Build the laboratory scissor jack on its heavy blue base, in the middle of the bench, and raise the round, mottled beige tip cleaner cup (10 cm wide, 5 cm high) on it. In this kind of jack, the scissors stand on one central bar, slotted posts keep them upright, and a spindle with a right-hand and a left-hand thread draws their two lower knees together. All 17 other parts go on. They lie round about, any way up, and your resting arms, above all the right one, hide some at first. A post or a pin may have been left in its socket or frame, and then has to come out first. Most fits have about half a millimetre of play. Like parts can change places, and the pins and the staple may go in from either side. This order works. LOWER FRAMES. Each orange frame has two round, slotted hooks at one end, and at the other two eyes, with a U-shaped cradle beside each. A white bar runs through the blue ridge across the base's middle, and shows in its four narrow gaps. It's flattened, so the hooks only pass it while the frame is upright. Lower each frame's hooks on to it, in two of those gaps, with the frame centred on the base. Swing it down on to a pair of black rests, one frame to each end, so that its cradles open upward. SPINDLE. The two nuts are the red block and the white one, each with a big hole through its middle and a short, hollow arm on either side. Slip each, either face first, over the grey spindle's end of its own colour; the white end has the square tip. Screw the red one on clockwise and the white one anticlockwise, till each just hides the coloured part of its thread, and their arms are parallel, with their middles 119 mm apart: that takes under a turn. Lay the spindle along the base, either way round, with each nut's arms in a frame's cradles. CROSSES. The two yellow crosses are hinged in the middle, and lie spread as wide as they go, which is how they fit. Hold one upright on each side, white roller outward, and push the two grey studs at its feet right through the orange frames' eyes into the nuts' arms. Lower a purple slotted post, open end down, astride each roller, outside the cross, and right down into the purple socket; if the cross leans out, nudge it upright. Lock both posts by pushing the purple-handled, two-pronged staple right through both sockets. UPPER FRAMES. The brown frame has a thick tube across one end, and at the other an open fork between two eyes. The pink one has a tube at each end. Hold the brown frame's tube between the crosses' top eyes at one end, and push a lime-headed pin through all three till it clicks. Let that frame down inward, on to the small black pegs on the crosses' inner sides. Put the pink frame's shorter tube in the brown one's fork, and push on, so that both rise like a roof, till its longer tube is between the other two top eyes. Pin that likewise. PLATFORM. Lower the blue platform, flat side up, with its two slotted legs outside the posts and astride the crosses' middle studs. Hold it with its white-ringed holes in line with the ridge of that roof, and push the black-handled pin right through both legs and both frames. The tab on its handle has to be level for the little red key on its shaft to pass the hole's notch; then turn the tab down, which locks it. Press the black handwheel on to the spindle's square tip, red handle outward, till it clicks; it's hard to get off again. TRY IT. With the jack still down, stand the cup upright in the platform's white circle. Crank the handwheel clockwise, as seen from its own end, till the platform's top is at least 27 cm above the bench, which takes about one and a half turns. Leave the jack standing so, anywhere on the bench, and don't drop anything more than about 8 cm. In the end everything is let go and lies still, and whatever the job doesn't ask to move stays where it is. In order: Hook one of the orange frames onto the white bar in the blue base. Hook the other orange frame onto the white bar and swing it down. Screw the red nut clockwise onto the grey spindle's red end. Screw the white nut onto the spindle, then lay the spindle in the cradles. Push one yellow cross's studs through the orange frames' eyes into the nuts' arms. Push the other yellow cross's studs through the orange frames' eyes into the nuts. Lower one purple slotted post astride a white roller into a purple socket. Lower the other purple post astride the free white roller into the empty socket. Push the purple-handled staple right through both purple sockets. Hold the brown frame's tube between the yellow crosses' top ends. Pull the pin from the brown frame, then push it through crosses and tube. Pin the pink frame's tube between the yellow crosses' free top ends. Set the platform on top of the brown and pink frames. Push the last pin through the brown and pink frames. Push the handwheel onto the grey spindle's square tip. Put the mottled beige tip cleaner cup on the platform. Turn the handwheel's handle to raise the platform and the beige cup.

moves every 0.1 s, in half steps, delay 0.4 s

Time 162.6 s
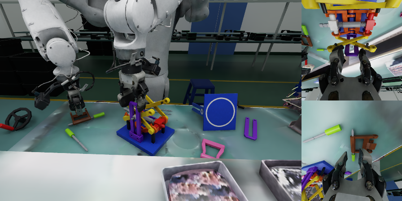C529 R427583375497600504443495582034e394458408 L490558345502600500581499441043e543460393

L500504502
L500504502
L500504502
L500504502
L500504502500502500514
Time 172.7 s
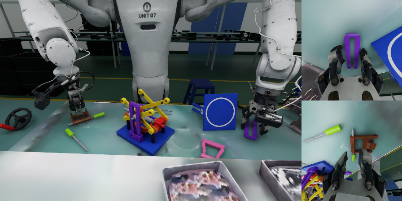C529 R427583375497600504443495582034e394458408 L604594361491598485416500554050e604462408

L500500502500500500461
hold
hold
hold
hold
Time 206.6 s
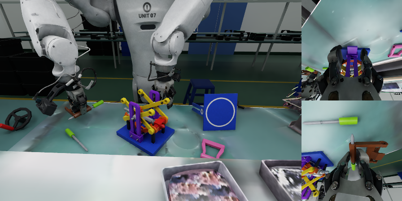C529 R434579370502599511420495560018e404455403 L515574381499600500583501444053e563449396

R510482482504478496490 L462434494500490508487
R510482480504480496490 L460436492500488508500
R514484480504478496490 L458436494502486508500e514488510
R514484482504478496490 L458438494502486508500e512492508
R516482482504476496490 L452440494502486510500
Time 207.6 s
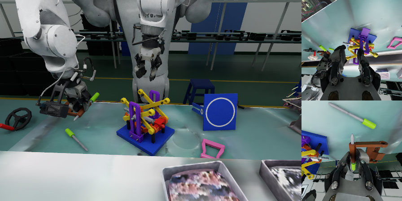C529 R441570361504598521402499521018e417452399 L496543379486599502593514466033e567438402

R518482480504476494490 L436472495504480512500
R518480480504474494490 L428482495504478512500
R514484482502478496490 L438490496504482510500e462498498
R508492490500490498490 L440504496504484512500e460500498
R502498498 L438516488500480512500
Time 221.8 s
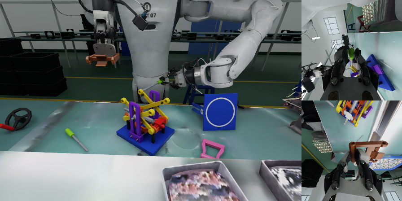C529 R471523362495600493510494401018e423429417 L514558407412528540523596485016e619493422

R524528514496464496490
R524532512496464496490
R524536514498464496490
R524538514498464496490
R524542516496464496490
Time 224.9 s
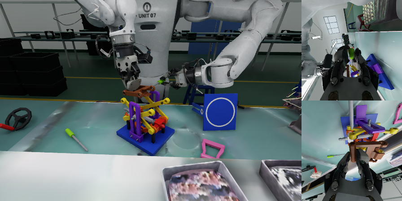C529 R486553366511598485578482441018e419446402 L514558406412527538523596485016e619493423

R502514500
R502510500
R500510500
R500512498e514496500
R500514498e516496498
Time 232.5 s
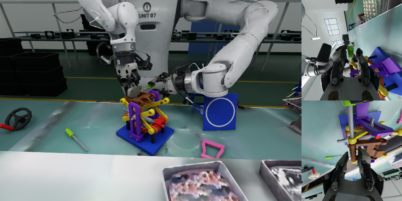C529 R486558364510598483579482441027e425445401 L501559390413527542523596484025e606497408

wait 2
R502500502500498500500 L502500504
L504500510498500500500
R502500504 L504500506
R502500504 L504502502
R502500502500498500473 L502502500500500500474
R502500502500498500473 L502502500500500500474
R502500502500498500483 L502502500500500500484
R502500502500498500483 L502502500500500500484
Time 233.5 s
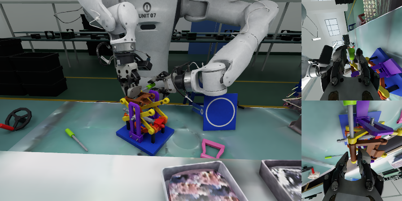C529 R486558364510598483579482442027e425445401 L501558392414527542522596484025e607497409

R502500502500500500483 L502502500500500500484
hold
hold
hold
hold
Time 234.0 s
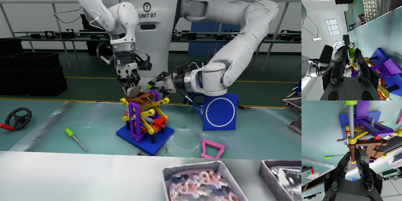C529 R486558364510598483580482442018e425445401 L501558392414527543522596483016e607497409

R506500508502498500490 L500500494
R508502516504498498490 L498498488500496500490
R510502518506498498490 L494496486
R508502516 L490496482
R504502512 L488496476
R504502512 L490496478
R504502512 L488496478
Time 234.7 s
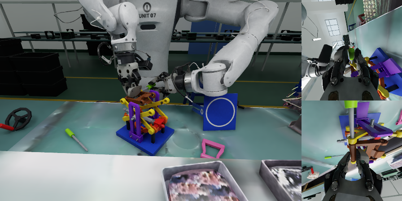C529 R487558365510598483580482443018e425445401 L501558392413527542522596484016e606497408

R504502512 L488496476
R504502512 L488496476
R504502512 L488496476
R504502512 L488496476498496502490
R504502512 L488496476
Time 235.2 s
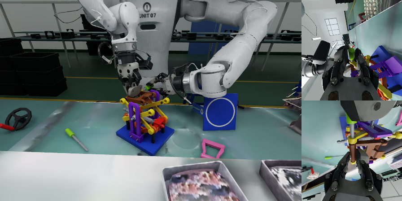C529 R487558365510598484580482443018e425445401 L499558388413527542522596484016e604497407

R504502512 L492496482
R504502512 L492496484
R504502512e508492504 L492496484
R504502510e508492504 L492496482
R504502512 L490496482
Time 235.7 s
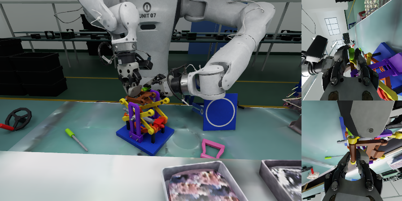C529 R487558365510598484580482443018e425445401 L496558385413527541522596484016e601498405

R506502512 L490494480
R506502514 L494494484
R508502514 L494494484
R508502514 L494494484
R508502514 L494494484
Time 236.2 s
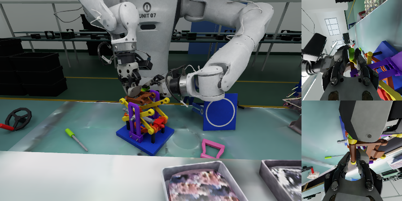C529 R486558364509598483580483443018e426444401 L495558383413527542522596483016e599499404

R508502514 L494494484
R508502514 L494494484
R508502516 L494494484
R508502516 L496494486
R506502510502500498490 L496496488
R504500506 L496498492500498500490
R502500504502498500490 L496500496
R500500502500498500490 L498500498500500500490
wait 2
R500500502502500500514 L498500498500500500514
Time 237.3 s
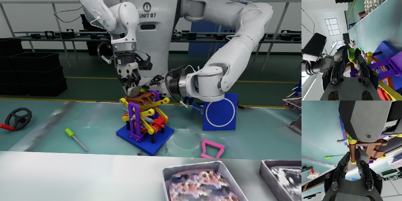C529 R486558364509598483581482443018e426444402 L495558383413527542522596484016e599499403

R500500502502500500513 L498500498500500500513
R500500500500500500510 L498500498500500500510
hold
hold
hold
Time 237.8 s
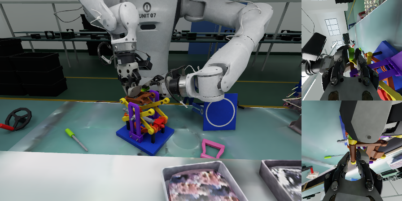C529 R487558365510598484581483444028e426444402 L495559383413527542522596483026e599499403

hold
R498480500 L518496508
R494462504 L538492514
R482450504500494500500 L560488508504494500505
R470446504502488500500 L568484501508488502505
R476460502500490500500 L552486498506490502500
R470486498500482502500e482486520 L540488482512484504500
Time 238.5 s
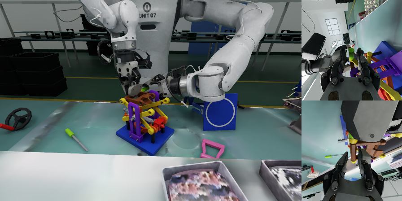C529 R486555365509598483581483444029e425442403 L498558384413526542521596484028e601498405

R456504496504470504500e480494514 L540484462518474506500
R442512492504468506500 L548488452522470506500
R444514490502470504500 L546488450522470506500
R446518494504470504500 L546490450522472506500
R444520494506468504500e494494508 L546490450522472506500e520512530
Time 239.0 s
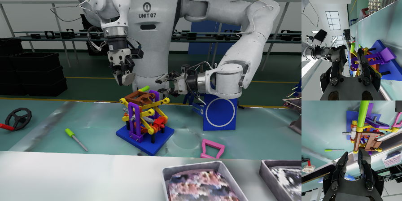C529 R478548365510599486590485460029e418438409 L511553380407520532520598497032e610496412

R444522494504468506500e502492506 L546492450522470506500e518512530
R440522490502468508500 L546492450522470508500
R446524492504468506500 L546494452522472508500
R442526492504470506500 L548494452522472506500
R442530494504468506500 L548496454524472506500
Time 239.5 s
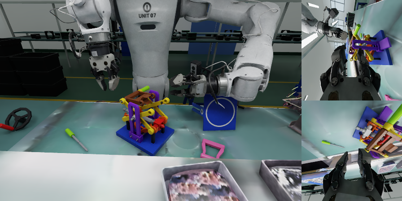C529 R464552363509599491599490490029e412439410 L522550367401509509511597522032e615497418

R442534494504468506500 L548496454524472508500
R444536494504468506500 L546498456524474508500
R442536496504468506500 L546498458524474508500
R442538496504470506500 L546498460522474508500
R442542494504470506500 L546500462524474510500
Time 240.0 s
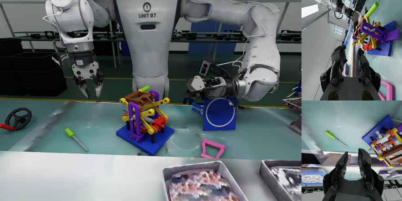C529 R451559361506600495597495522029e412440409 L533547354401502484495590544032e618497423

R444544494504468506500 L544500464524474510500
R442546496506468506500 L542502468524474510500
R442548494504468506500 L540502472524474510500e512504526
R442550494504468506500 L538502474524476512500e512504526
R446554496504468504500 L538502476524476512500
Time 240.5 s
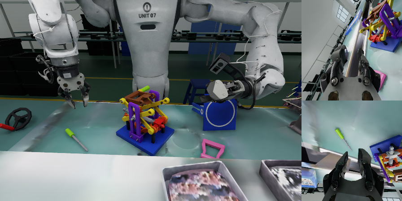C529 R437568359502600499586499551029e411445406 L545547343408500461475577559032e621497428

R446556494504470504500 L534504478524476512500
R464536500502484504500 L520502490514486508500
R484516502 L518504492514488508500
R498504502 L528506484522480510500
R498502504 L530506486524476512500
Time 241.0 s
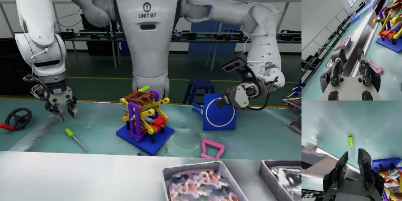C529 R423580357498600501565500576029e411452402 L555547335420502441452558566032e623497433

L528506490524476514500
L524510494524478514500
L522510494522478514500
L520510496524476514500
L520510498524476514500
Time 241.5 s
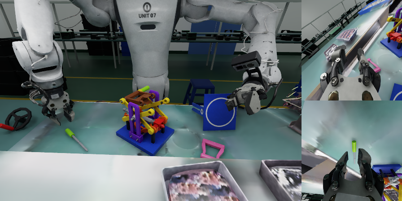C529 R422582357497600501564501577029e411454400 L561548331431506428435540565032e625495436

L516510502522478514500
Re512498496 L514514504522478512500
Re512498496 L512514506524476512500
L510514506524476514500
L506514508522478514500
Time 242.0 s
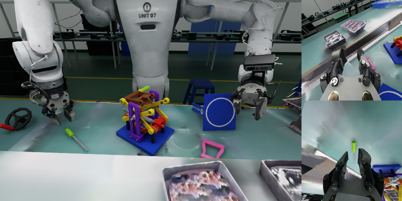C529 R422582357497600502564501576029e411454400 L567551329447516416418517555032e627493440

L506516510524476514500
L504518512524476514500
L502518512522478512500
L500520512524476512500
L498520514524476512500e498512502
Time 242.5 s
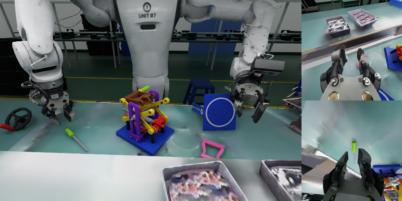C529 R421582357497600501565501576029e412454400 L571556330465530411407495535032e627492442

L494520514524478512500e498514500
L496522514526476512500
L492522514524478510500
L490520512524478510500
L492520512524478510500
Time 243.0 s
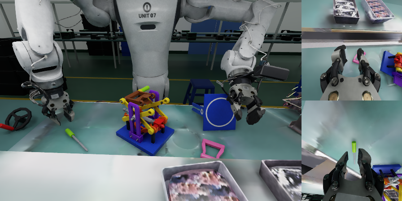C529 R421582357497600501564501576029e412454400 L572561333481547414403479510032e627493442

L490516510524478508500
L490518510526476508500
L490516506524478510500
L492518504524478508500
L494520506526476506500
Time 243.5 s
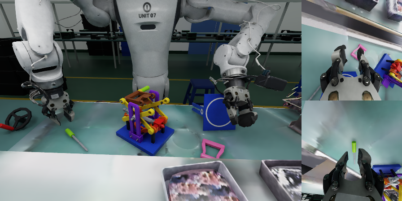C529 R421582357497600501564501576029e412454400 L572568337495566425406472482032e625496438

L490518504526476508500
L492516502524476508500
L496512500524478504500
L498508498524480504500
L496506494524478504500
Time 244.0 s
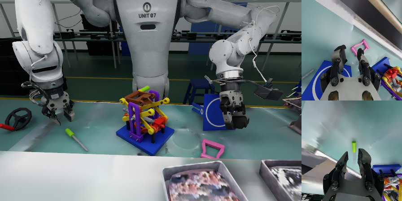C529 R421582357497600501564501576029e412454400 L569575340503583444415472454032e621498429

L494508494524478504500e462452440
L490508494524478504500
L490508492524478504500
L486508494526478506500
L486504492524478506500
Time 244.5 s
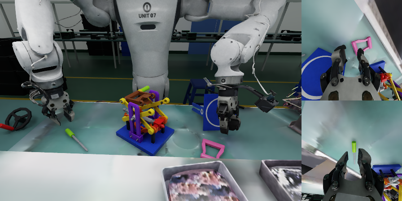C529 R421582357497600501564501576029e412454400 L566579342506595468429481432032e613488414

L496500490512486502500
L498500492506492502500
L492504500508492502500e474478482
L490502498508494502500e468476478
L494498494508494500500
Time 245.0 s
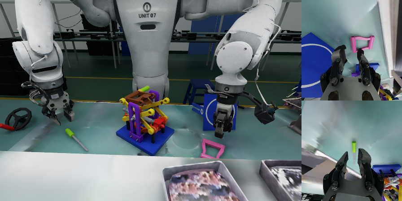C529 R421582357497600501564501576029e412454400 L561581341504599489444493417032e602480403

L494500496508492502500
L490502498508494504500
L494504500506496502500e472478486
Le480478490
L508496496
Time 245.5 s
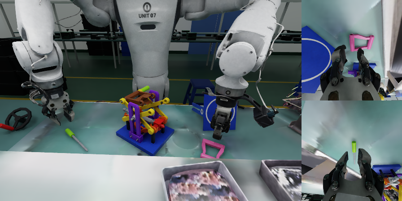C529 R421582357497600501564501576029e412454400 L558581340501600497450498413032e596477399

L504498500
hold
hold
hold
hold
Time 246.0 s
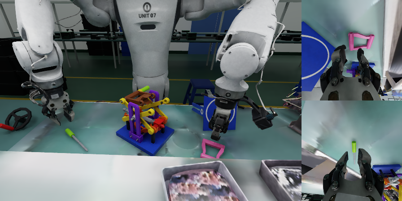C529 R421582357497600501564501576029e412454400 L557582340500600499452499412032e593475397

R502518502 L502520500
R504534502 L502534500
R506536504 L500540502
R506522502 L500526502e474494488
R504518500 L500520502e470486486
R502518498 L508516496
R502518500 L504516498
R502516498 L500516500
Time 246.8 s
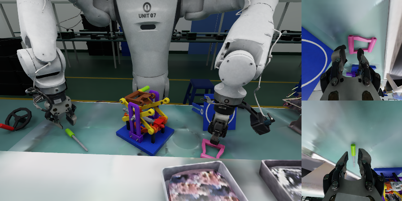C529 R422588358497600502565501576029e413457398 L557588341499600500452499412032e591477396

R502514498 L500516500e476494490
R502514498 L500514500e472490490
R502510498 L506508498
R502508498500500500494 L502506496500500498491
R502506496500500500494 L500506498500500500491
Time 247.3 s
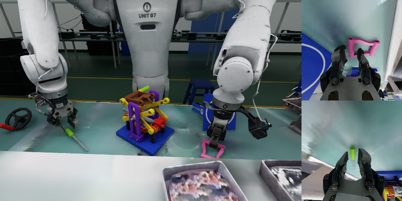C529 R422592358497600502565501576029e413460397 L557592341499600500452499412032e587477394

R502504498 L498506502500500500494
Le488494496
Re510498498 Le488492496
Re510498498
hold
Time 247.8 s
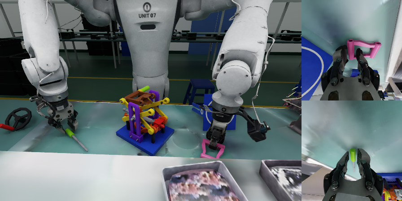C529 R422594358496600502565501576024e413462396 L557593340501600499452499412024e584476393

hold
hold
hold
R500500500500500500477 L500500500500500500476
R500500498500500500477 L498500500500500502476
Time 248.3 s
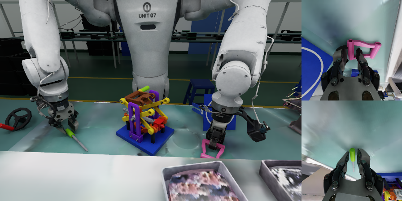C529 R422594358497600502564501576024e414462395 L557594340500600499452499412024e583475392

R500500498500500498487 L498498500500500500483
R500500500500500500487 L500500498500500500483
R500500502500500500487 L500500498500500500483
hold
hold
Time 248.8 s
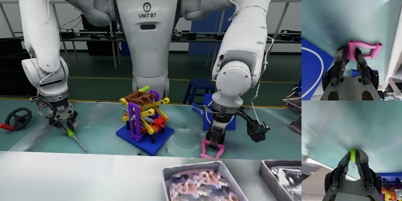C529 R422594358497600502564500576014e414462395 L557594341500600499452500412018e582475392

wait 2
R504462502 L500460500
R510424504500504500490 L498420500500504500490
R536412512496514498490 L486392492498516504490
R562418524494522496490 L476386494498528504490
R582426533494526494490 L470388494498532504490e488418520
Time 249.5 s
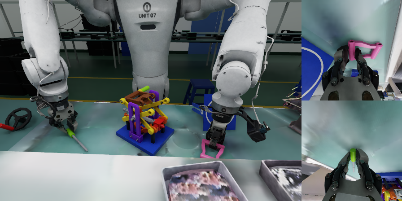C529 R423591359497600503564500576014e414458397 L558592341501600500452501412018e583472393

R586430531494526494490 L468394492498536504490e478420520
R588434533494526494490 L474404492496538502490
R590436531494528494490 L472412494496536504490
R582448527496524494490 L474432496498532504490
R570458521496518494490 L478446496498528504490e468458512
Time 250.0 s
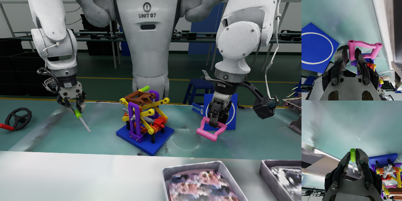C529 R437572365500600499579501561014e415444405 L552565341498600500432499427018e583456397

R564462519496518496490 L480454496498524502490e466462510
R540476512498510498490 L494470494498514498490
R542478510498510496490 L490476496500514502490
R554472514498518496490 L486470498500522502490
R568464515496518496490 L480462494498524502490
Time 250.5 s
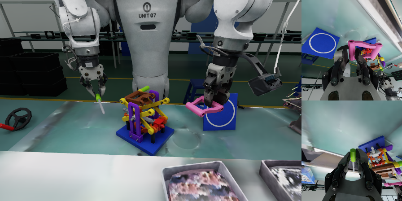C529 R456559371504600494592499540014e417436411 L546549340495600500414496449018e578445401

R542478510496510498490 L488476496498514502490
R542480510498510496490 L488482496498514502490
R556476512500518496490 L482480498500522502490
R572470513498518494490 L478476496498526504490
R544482508498510496490 L486484496498514502490
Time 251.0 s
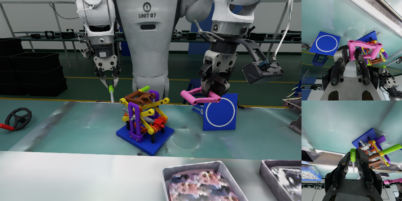C529 R468553374506600492596497528014e420433413 L543542340494600500407495463018e574441402

R544484508498510496490 L488488498500514502490
R558482510500520496490 L482488498500522502490
R574478513500520494490 L478486496498524502490
R546486508498510496490 L486490498498514502490
R546490510500510496490 L486494498500516502490
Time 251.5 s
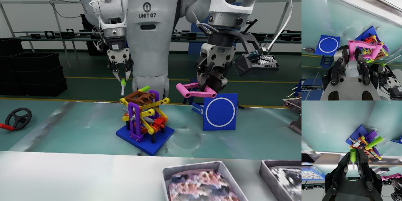C529 R479548376508599490599494513014e423432413 L540539340493600501402493479018e573439402

R560492514500520496490e552490504 L482498498500522504490
R576490515500522494490e566486507 L478500498500524504490
R544492508498510498490 L488500500500514502490
R544496508500510496490 L486504498500516502490
R560500514502520494490 L482508498500522502490
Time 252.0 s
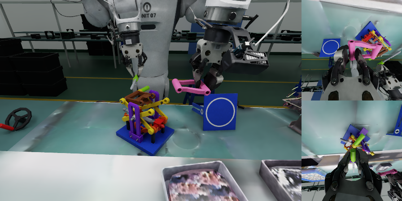C529 R494545379510599489599489495014e430432412 L536537339491600502400491498018e570440402

R574502517502522494490e566498507 L478512500500524502490
R546502512500510496490e548496512 L486506500500516502490e504512494
R544506510498510496490 L486510500500516502490e504514492
R558512516502520494490 L482518498500520504490
R570516521502520494490 L478522500500524504490
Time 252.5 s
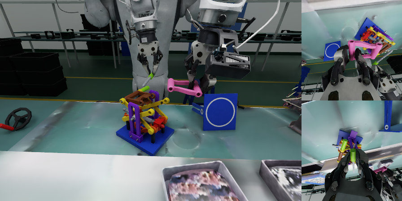C529 R509544383513599489596485478014e443431413 L532539339490599503402490516018e569442400

R544510514502510498490 L486514500500514502490
R542514516502510496490e518524478 L486516500500514502490
R556522520502518494490e524534472 L482526498500522502490
R568530533506518492490 L478532500500526502490
R544518522504510496490 L486520500500514502490
